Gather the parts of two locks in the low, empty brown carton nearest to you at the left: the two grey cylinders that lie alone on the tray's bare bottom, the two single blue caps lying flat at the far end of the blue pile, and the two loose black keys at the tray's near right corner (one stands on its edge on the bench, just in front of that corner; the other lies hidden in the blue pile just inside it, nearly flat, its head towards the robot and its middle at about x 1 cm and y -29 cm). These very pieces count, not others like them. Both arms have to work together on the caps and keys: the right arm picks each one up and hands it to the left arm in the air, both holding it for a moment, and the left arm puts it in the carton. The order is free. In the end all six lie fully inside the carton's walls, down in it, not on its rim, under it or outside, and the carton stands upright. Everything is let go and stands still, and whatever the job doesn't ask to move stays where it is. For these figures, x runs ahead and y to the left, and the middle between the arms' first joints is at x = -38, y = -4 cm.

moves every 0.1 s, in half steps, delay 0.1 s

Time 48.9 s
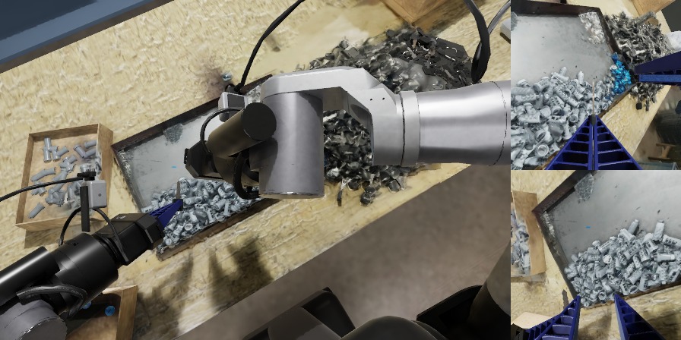C573 R482646293457588519590544503035e575566275 L466654280551555567577436494004e420638175

L335560402475468535496e503486408
L334556382470468536496e507476410
L342544369468468538496e510468415
L355530362466470538496e511462423
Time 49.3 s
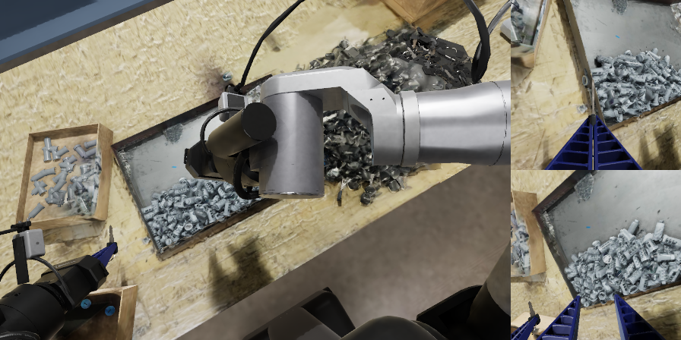C573 R482646293457588519590544503035e575566275 L432666259519576562588459523004e420635158

L374514365466474536496e512458437
L394502376467478532496e512458449
L417494394472482527496e510462462
L442490421479486522496e509470472
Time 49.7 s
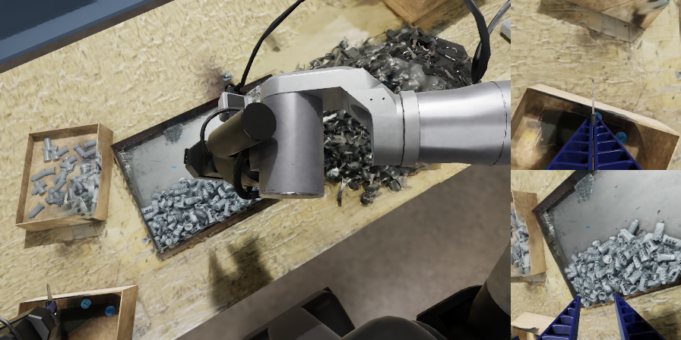C573 R482646293457588519590544503035e575566275 L408669233489589543589489545004e423628146

L468492453488492512496e506482485
L489496482495498505496e501492496
L497498494
hold
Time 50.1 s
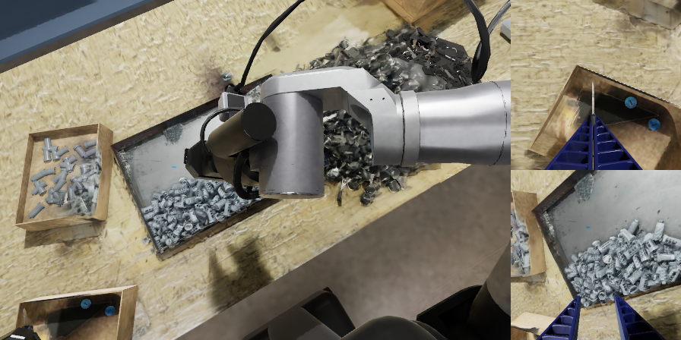C573 R482646293457588519590544503035e575566275 L402668224480591536587500550004e424625142

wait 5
L496526499e504514497
L491586493500498500496e514550487
L498634488e525578480
L510616488e526566483
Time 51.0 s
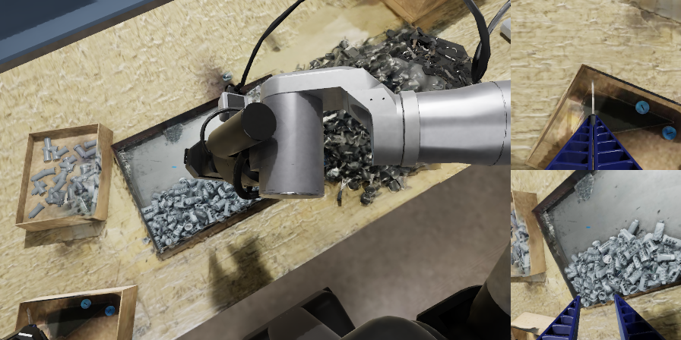C573 R482646293457588519590544503035e575566275 L400678223478591536586501551004e425630141

L510552496e511530494
L502510502
hold
hold
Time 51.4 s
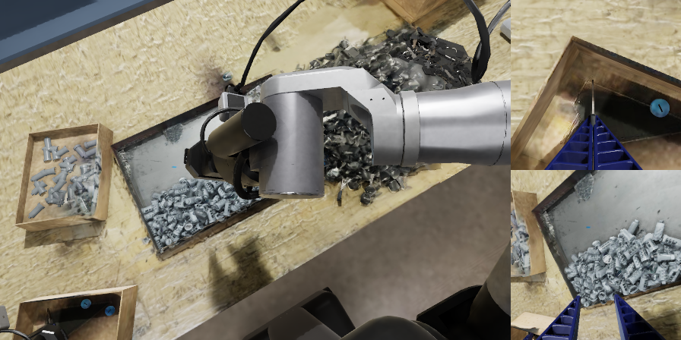C573 R482646293457588519590544503035e575566275 L401689222479591535586500550003e428637139

hold
R500500500500500500482 L500500502500502500522
R500500500500500500482 L500500502500502500522
R500500500500500500489 L500500502500500500516
hold
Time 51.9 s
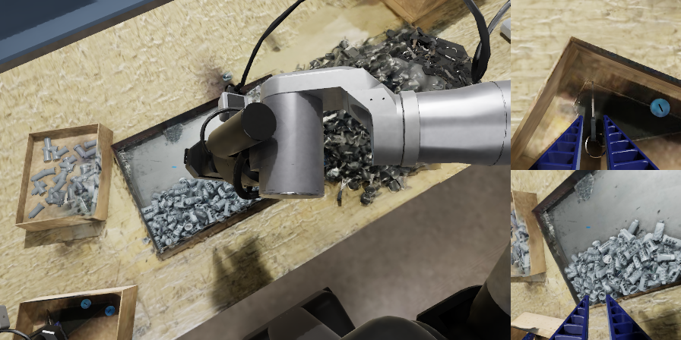C573 R482646293457588519590544503019e575566275 L401689222479591535587501550023e428637139

hold
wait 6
L498474500e495488505
L494416501e482462513
L494368501e475442520
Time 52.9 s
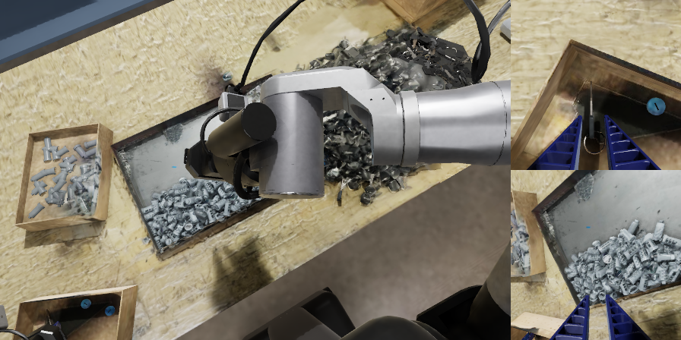C573 R482646293457588519590544503018e575566275 L401685222480592535587500550024e427635140

L498384502e481450517
L500446502e491478508
L500490500
hold
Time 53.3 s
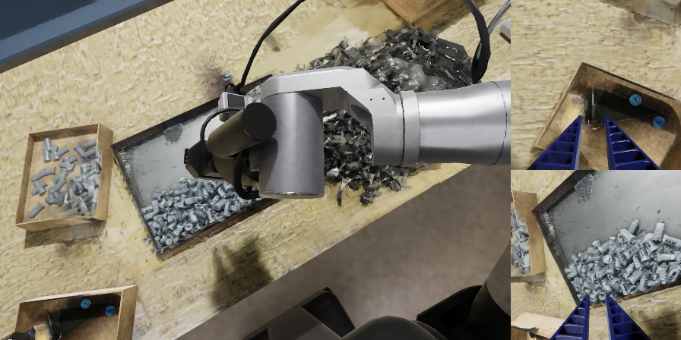C573 R482646293457588519590544503018e576566275 L401668223479591535587501550024e424627142

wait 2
R519514503499502496500e509504505
R571546512494508487500e534518523
R637588519485514474500e566540540
R689616514480520465500e591558545
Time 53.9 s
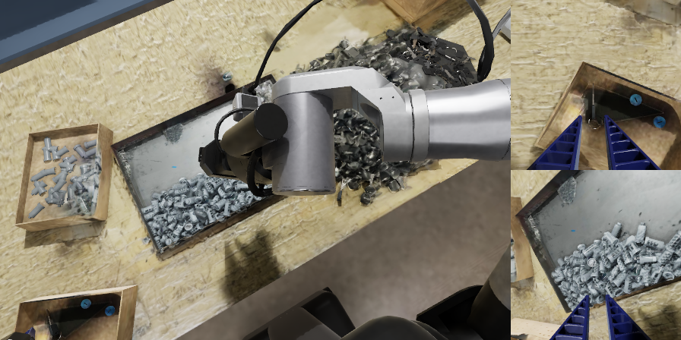C573 R492652296463591519592538498018e581569277 L401668223479591535587501550024e424627142

R717624500479522461500e608568538
R721614485483522462500e611568522
R700592474486520466500e602562505
R659566469489516471500e582548494
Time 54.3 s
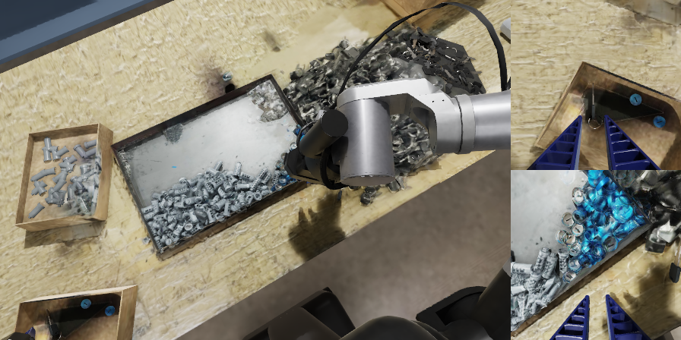C573 R535675297491599511597512479018e601581283 L401668223479591535587501550024e424627142

R597538475495510483500e550528494
R538516485497502494500e520510497
R507504495
hold
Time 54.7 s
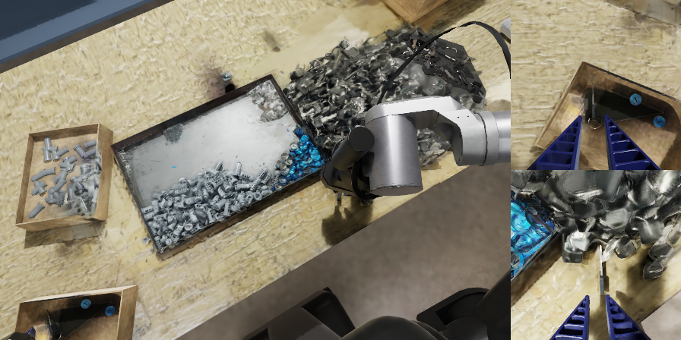C573 R552682293501600508596501473018e611587282 L401668223479591535587501550024e424627142

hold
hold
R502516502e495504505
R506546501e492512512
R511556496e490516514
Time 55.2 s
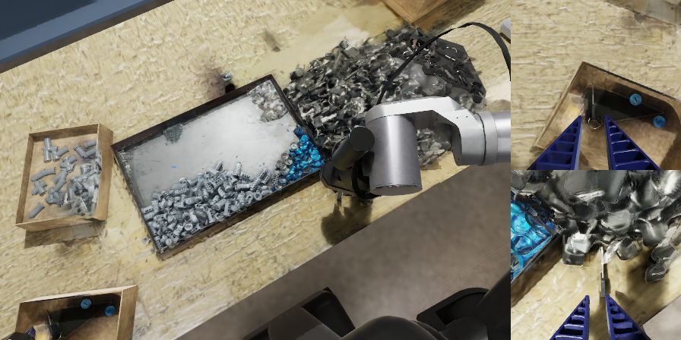C573 R552684294501600509596502473018e611587282 L401668223479591535587501550024e424627142

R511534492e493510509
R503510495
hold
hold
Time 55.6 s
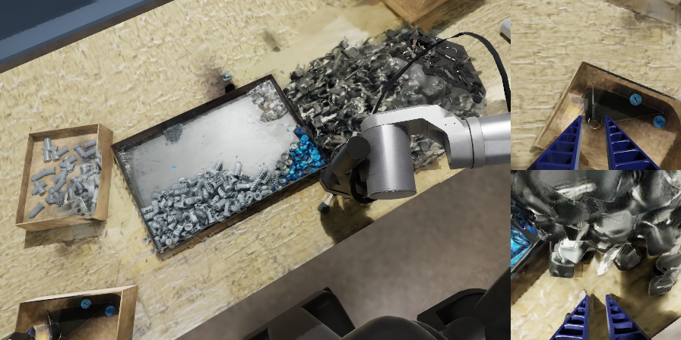C573 R553690293501600508596501473018e611589284 L401668223479591535587501550024e424627142

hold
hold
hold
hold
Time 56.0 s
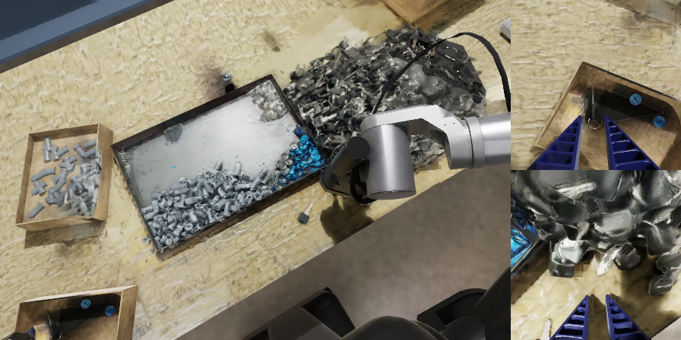C573 R553690293501600508596501473018e610589284 L401668223479591535587501550024e424627142

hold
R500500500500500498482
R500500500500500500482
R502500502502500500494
